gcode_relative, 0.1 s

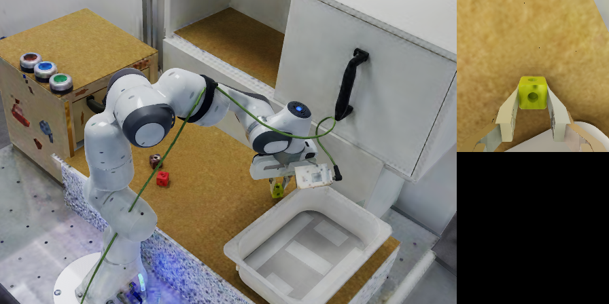R 458 -200 42, 5 9 -99, 85 -53 0, 33. Camera -634 -852 1275, 59 47 -66, 67 -74 7

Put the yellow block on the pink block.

G91 G1 X-7.4 Y11.0 Z2.5 A-0.4 B-0.1 C-0.7 S0.0
